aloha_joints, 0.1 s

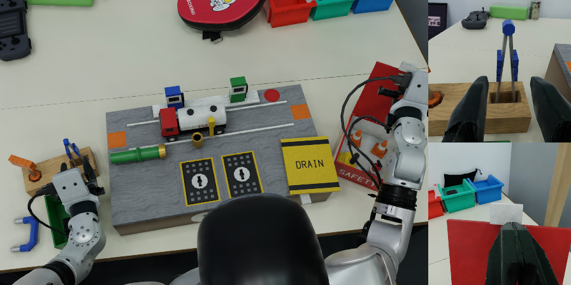R joints -21 -36 -27 8 25 32 -2, 387 -406 187, 90 -42 -11, -42 -91 -1, 0. L joints -17 76 -68 -5 -70 -41 38, 330 287 97, 97 20 -14, 20 -98 1, 36. Camera -55 55 849, 46 -7 -88, -14 -99 0
[-0.305, 1.331, -1.192, -0.091, -1.224, -0.724, 0.657, 0.43, -0.363, -0.625, -0.476, 0.132, 0.436, 0.562, -0.027, 0.00]

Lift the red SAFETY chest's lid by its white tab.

[-0.305, 1.331, -1.192, -0.091, -1.224, -0.724, 0.657, 0.44, -0.373, -0.635, -0.464, 0.127, 0.434, 0.561, -0.026, 0.00]
